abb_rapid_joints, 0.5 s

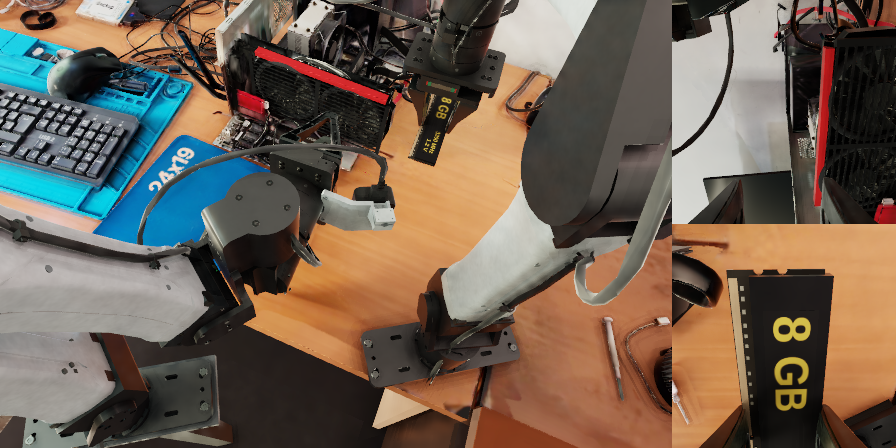R joints -6 88 79 -84 2 27, 248 -223 173, -6 -3 -100, -53 -85 6, 33. L joints -67 79 15 63 -37 90, 226 -77 189, 87 -50 -2, -1 2 -100, 37. Camera -93 1 564, 47 -15 -87, -19 -98 7
T_ROB_R: MoveAbsJ [-5.6,88.2,79.4,-84.2,1.9,26.6], vmax, fine, tool0;
T_ROB_R: g_MoveTo 32.9;
T_ROB_L: MoveAbsJ [-67.1,79.3,14.8,63.2,-37.1,90.0], vmax, fine, tool0;
T_ROB_L: g_MoveTo 37.3;

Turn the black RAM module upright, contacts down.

T_ROB_R: MoveAbsJ [9.8,85.9,83.5,-88.3,-0.3,40.0], vmax, fine, tool0;
T_ROB_R: g_MoveTo 18.3;
T_ROB_L: g_MoveTo 37.7;
